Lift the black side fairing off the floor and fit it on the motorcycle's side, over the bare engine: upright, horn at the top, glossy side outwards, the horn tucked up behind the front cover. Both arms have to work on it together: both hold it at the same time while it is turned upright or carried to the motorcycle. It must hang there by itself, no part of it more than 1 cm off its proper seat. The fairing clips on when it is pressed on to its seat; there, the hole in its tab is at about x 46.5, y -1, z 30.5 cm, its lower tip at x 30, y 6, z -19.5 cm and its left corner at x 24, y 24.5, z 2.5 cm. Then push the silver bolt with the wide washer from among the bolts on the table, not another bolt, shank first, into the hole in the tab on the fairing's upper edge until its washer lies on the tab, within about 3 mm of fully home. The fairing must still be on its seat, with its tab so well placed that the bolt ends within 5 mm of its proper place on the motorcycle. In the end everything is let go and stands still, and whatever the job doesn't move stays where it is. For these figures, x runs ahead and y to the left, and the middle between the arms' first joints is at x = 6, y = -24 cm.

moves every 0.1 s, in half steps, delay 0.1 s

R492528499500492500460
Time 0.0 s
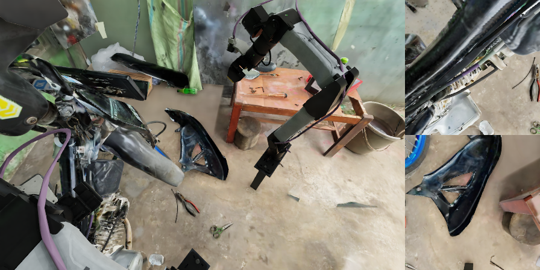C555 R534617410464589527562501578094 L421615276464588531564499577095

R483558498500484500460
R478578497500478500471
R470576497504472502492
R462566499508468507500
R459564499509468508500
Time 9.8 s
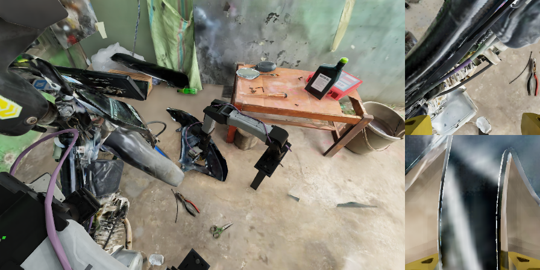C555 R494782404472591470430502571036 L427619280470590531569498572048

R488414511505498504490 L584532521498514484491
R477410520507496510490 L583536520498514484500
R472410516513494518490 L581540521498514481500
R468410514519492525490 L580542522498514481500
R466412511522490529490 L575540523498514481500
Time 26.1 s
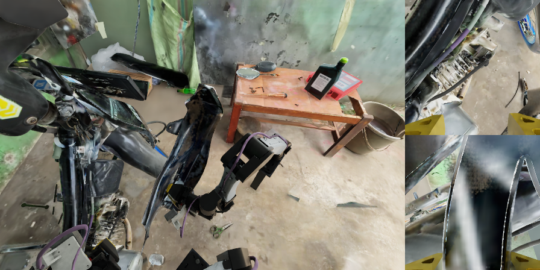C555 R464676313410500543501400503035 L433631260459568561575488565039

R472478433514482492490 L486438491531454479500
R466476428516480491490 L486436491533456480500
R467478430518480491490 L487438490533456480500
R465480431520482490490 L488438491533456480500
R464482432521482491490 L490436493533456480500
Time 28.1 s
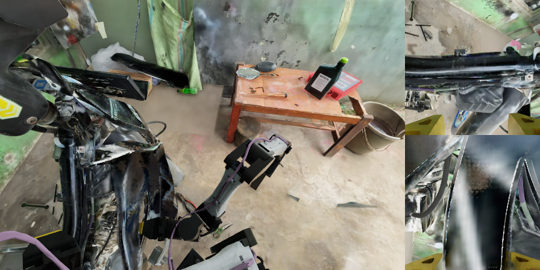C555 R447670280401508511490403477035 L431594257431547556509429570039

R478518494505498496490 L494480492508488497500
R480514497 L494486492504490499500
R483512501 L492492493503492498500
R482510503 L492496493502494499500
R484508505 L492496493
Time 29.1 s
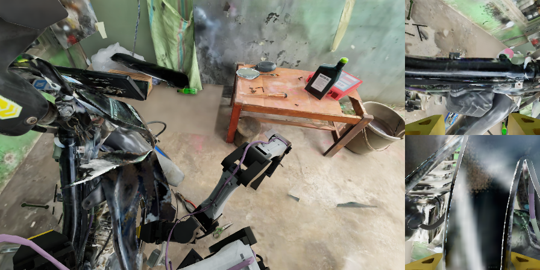C555 R445674279401511509487404474035 L431591257430545555503425566039

R498492501 L496500495
R500494497 L498500497
hold
hold
hold
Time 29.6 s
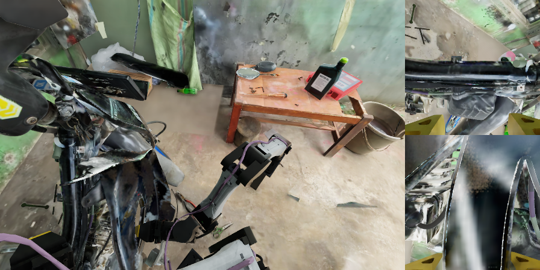C555 R444673279401510509488404474035 L430591256429545554503426567039

hold
R494504499499498496490
R487512500499494488490
R483520498498488487490
R479530499493484485490
R478534501492482489490
R479536499487480492490
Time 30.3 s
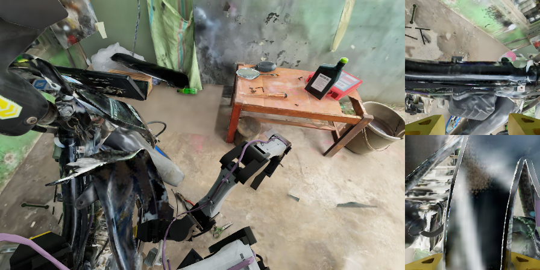C555 R442675279401514505485405474035 L430591256429545553503426567039

R481538492484478495490
R485542487480476497490
R490536480477478500490
R492528473474480502490
R495518471471482505490
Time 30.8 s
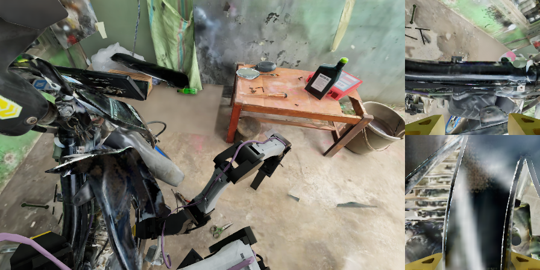C555 R439684279402519494483404479035 L430591256428545553503426567039

R497512470469482506490
R497506480468486507490
R496502488468490507490
R496502498466498505490
R497506502465502504490
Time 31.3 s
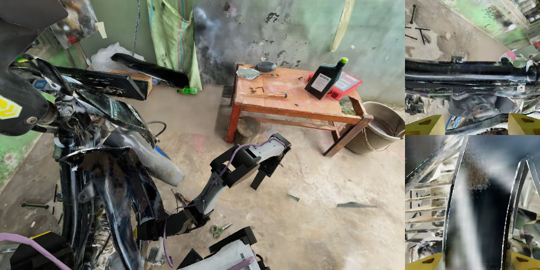C555 R439690277403519486483402488035 L430591256428545553503426567039

R498500514471508502490
R496492521477512500490
R495488524483512501490
R499490528487514500490
R500490533490514497490
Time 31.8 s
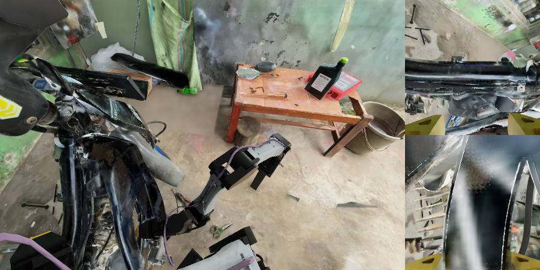C555 R439692277403519485481402499035 L430591256429545553503426567039

R501488537493516498490
R501488542495516496490
R503486540496516495490
R504482535498512497490
R502476526496510498490
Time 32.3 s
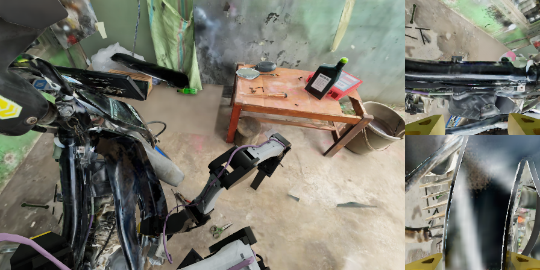C555 R440695281403521491479402502035 L430591256429545553503426567039

R501470517497506500490
R500466513497504500490
R500466513
R500466513
R497466510
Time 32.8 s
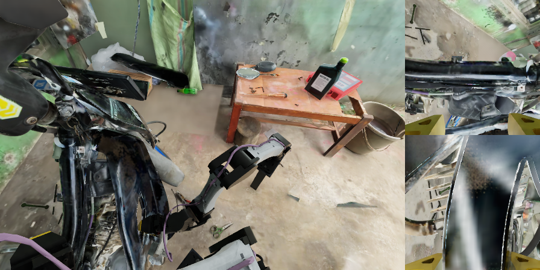C555 R440696283403523492477403503035 L430591256429545553503426567039

R496470505
R498482501
R502496499
R504508499
R504510499
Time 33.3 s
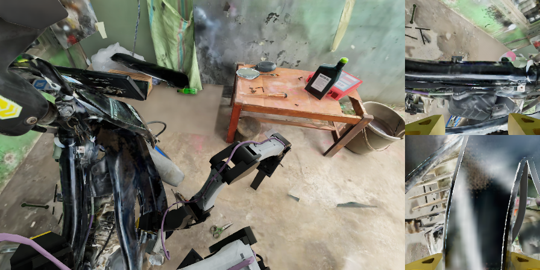C555 R439690284403522493478403505035 L430591256429545553503426567039

R503508498
R502506499
R500506500
R495496504500504500490
R491488504500508500490
R488482507500512500490
R482474506498512501490
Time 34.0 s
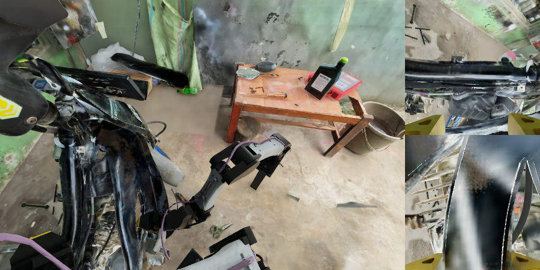C555 R439692285403523497477403504035 L430591256429545553503426567039

R476464505497514502490
R475458504495514504490
R475460504495514504490
R476462505497514502490
R476464505497514502490
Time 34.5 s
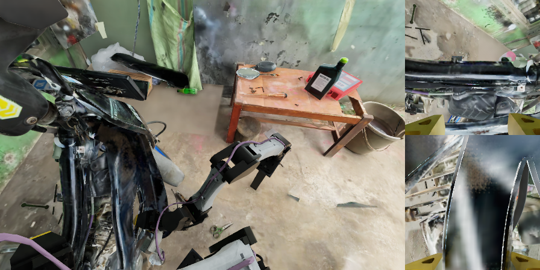C555 R437689286403523503477403506035 L430591256429545553503426567039

R478466504497514502490
R479468506498514501490
R481472505497516500490
R482476503499516498490
R484480505499516498490
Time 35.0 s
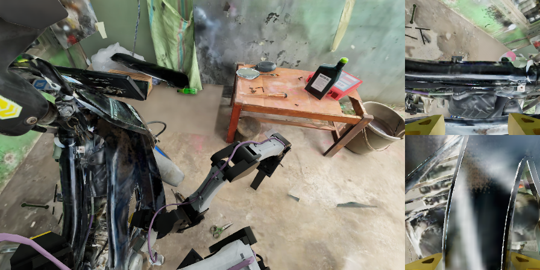C555 R434685287403523510478403508035 L430591256429545553503426567039

R488488504500512497490
R494498505500508497490
R495502504503504498490
R494502502
R494500499
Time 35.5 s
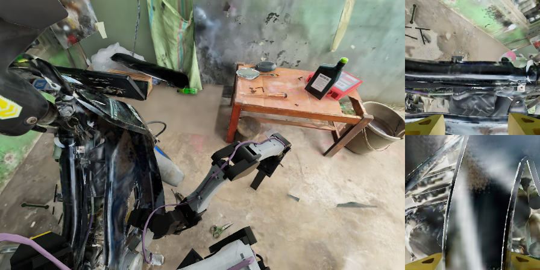C555 R432683288404523515478403510035 L430591256429545553503426567039

R494500499
R494500499
R496502498
R498504497
R498506497
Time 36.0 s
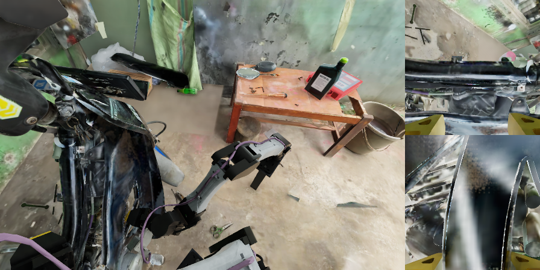C555 R432682288404524517478403510035 L430591256429545553503426567039

R498506497
R499506496
R499502496500500500490
R499500498499502498490
R497496500
R500494500499504498490
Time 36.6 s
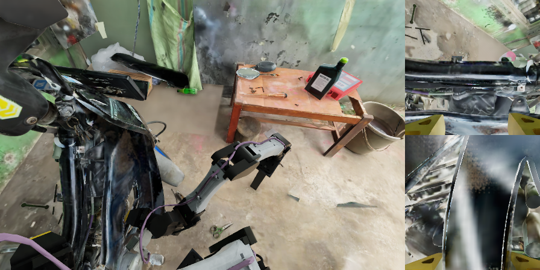C555 R432682289404524517478403511035 L430591256429545553503426567039

R498492501499506498490
R498490501500506497490
R498488501500508497490
R497486502499508498490
R494484502499508498490
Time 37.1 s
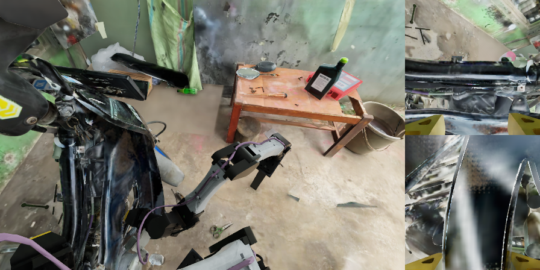C555 R431682289405526520476404511035 L430591256429545553503426567039

R493480500498508501490
R493480500498508501490
R496478501497506502490
R497478500495504504490
R499478498495502504490
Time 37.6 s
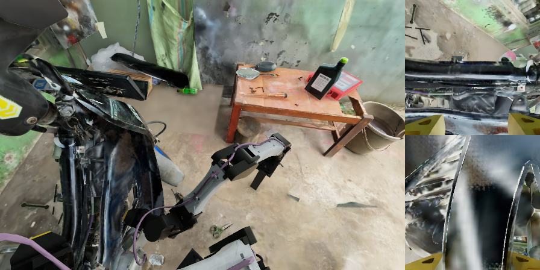C555 R430682289407527523475404511035 L430591256429545553503426567039

R499478498495502504490
R499478498495502504490
R499478498495502504490
R499478498495502504490
R499480498495502504490
R499480498496502505490
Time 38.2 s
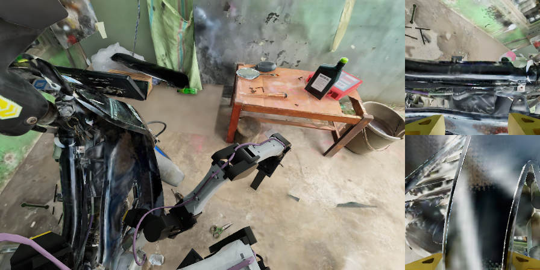C555 R430682289407528524474404511035 L430591256429545553503426567039

R499480498496502505490
R499480498496502505490
R499484498
R497490500497502502490
R497494500496502501490
R497496500496504501490
R497502500494504499490
R497504500494504499490
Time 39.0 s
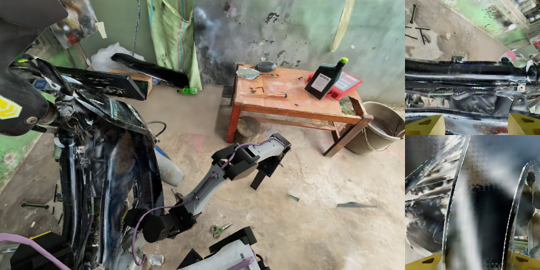C555 R430682289407529524473404511035 L430591256429545553503426567039

R497504500496504501490
R497504500
R497504500
R497504500495502504490
R497504500495502504490
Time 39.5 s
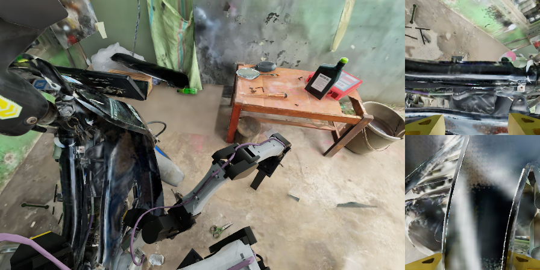C555 R430682289408530525472405512035 L430591256429545553503426567039

R497504500495502504490
R497504500495502504490
R497504500
hold
hold
R502504499
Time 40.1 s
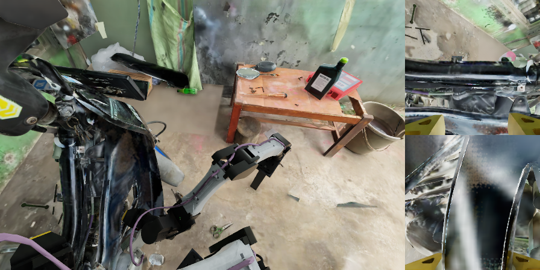C555 R430682289408530526472405512035 L430591256429545553503426567039

R502506499
R503510498
R505516496
R505522496
R506526495
R506526495
R506524495
R506522495
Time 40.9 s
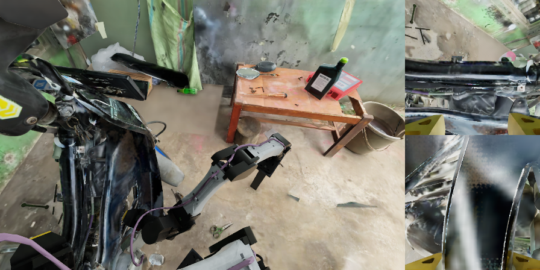C555 R430682289408529525474404513035 L430591256429545553503426567039

R507522500
R505524506
R504528515504502495490
R504528515504502495490
R504528515505502494490
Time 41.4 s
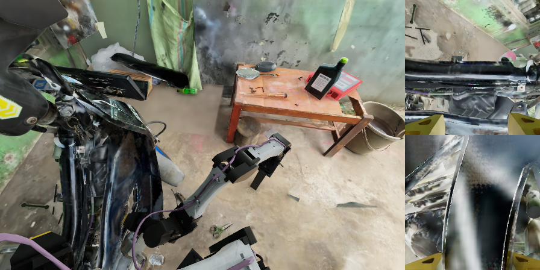C555 R431682286407527523476404515035 L430591256429545553503426567039

R504526515505502494490
R504524515504502492490
R504520515504502492490
R502516513506500491490
R501512514506500491490
R501510514506500491490
R499508516507500490490
R501506517506500488490
R501506517506500488490
R499506516507500490490
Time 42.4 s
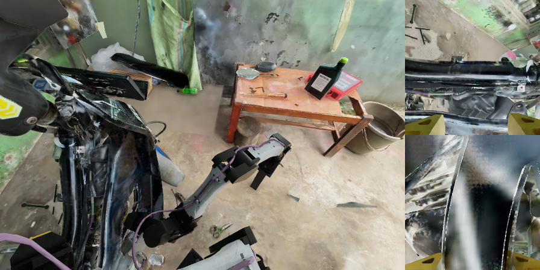C555 R431682286407528523475404515035 L430591256429545553503426567039

R501504514507498490490
R500502513506498491490
R501500512506498491490
R501496504505498494490
R502492496504496495490
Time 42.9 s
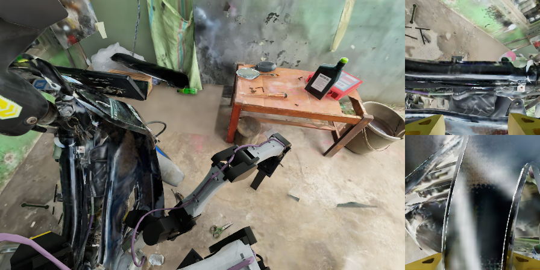C555 R430684289408530525473405514035 L430591256429545553503426567039

R501486492503494498490
R501486492503496498490
R501484492
R501484492
R500484493
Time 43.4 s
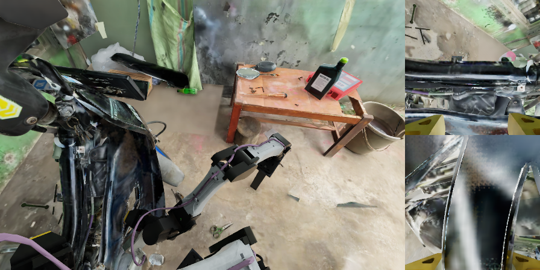C555 R431685289409532525471405514035 L430591256429545553503426567039

R499486496
R499488496
R500492497
R502496499
hold
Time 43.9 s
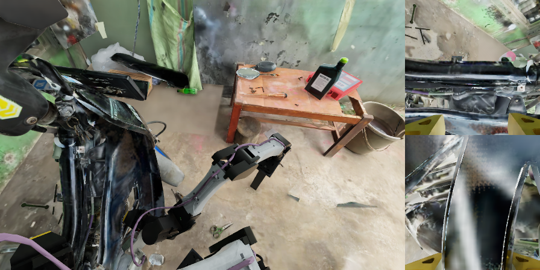C555 R430684288408532524471406514035 L430591256429545553503426567039

hold
R501496502
R501498502500502500490
R502498503499504498490
R502498503
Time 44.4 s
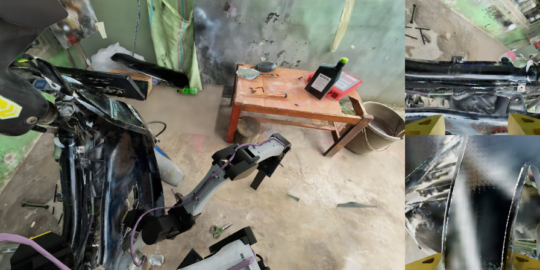C555 R430683288408532524470405513035 L430591256429545553503426567039

R502498503498506497490
R501496504498506497490
R501492504496506498490
R499490506496506498490
R501494504496506498490
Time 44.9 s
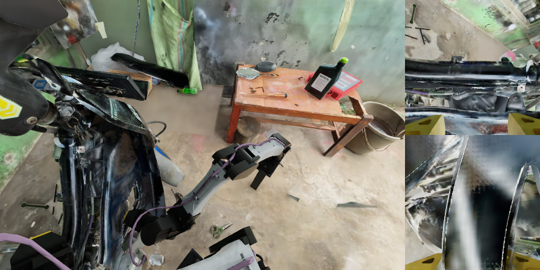C555 R431684289410535525468406513035 L430591256429545553503426567039

R500494503497506500490
R500492503
R501492504
R499490506
R499490506503504500490
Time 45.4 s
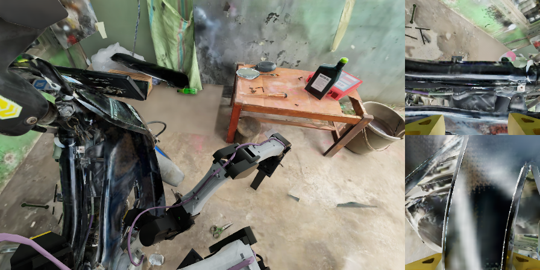C555 R431683289410536526467407515035 L430591256429545553503426567039

R500488503
R500486503
R498486504
R498486504
R497486502
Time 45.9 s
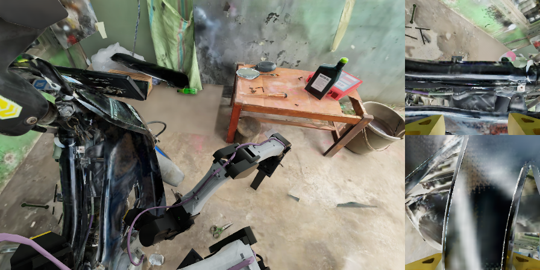C555 R431683290411536527467407515035 L430591256429545553503426567039

R497486502
R497486502
R497486502
R497486502
R498486501
R498488501
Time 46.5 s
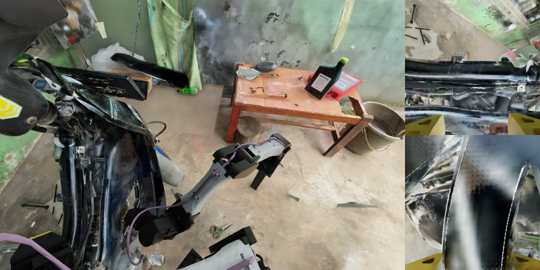C555 R431683290411537527466407515035 L430591256429545553503426567039

R498490501
R500494500
R500494500
R500494500
R500494497
R499492496
R500492493
R500490493
R500488493
R500486493
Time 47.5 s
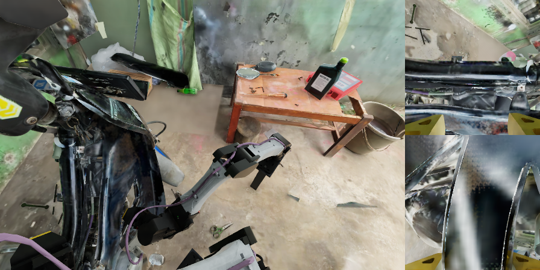C555 R431682291411536528466407514035 L430591256429545553503426567039

R498484491
R498480491
R498478491
R497478492
R497476492
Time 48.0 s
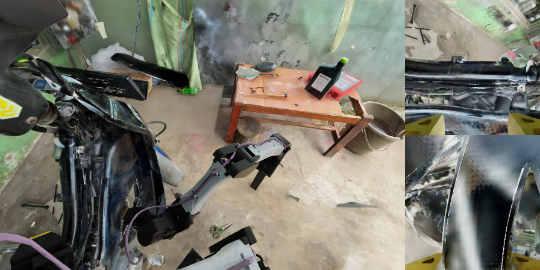C555 R431682291411537528466407514035 L430591256429545553503426567039

R497472492
R497474492
R495474494
R495474494
R495474494
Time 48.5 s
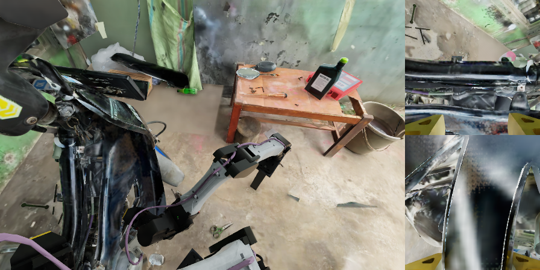C555 R431682291412537529466407514035 L430591256429545553503426567039

R495474494
R495474494
R495474494
R495474494
R495476494
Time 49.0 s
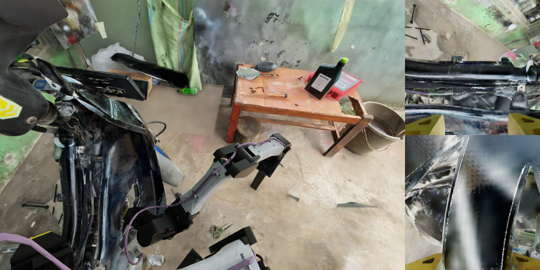C555 R431682291412538529465407515035 L430591256429545553503426567039

R495476494
R495476494
R495476494
R495476494
R495478496
R496484495
R498488497
R498494497
R499500498
R499504498
R500510500500498503490
R500510500
R500510500
R502510499
R504508499
R506508498
R509508498
R510508497497498500490
R513506498
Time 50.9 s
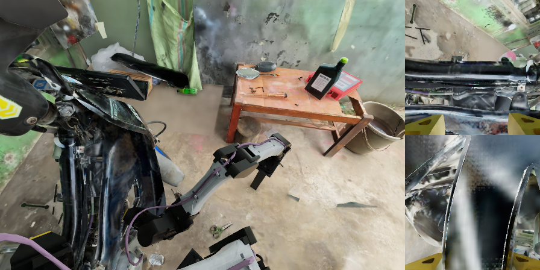C555 R431682290411537529466407513035 L430591256429545553503426567039

R515506496
R518506497496498495490
R516506495
R516506495
R514506495
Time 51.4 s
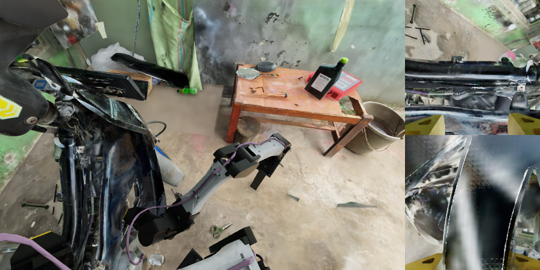C555 R431682291411536528466407513035 L430591256429545553503426567039

R514506495
R514506495
R514506495
R514506495
R511506494
R506506495
R504506495
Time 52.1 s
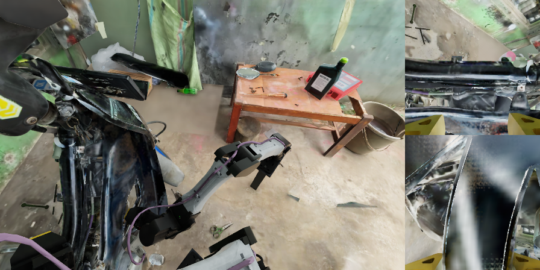C555 R433682291412538528464407513035 L430591256429545553503426567039

R504506495
R502506496
R502508496
R502506496
R500512497
R500516497
R499520496
R498526497498500501490
R498524497
R498524497
R498524497
R498524497
R498524497
R498524497
R498524497
R498522497
R498522497
R498522497
R498520497
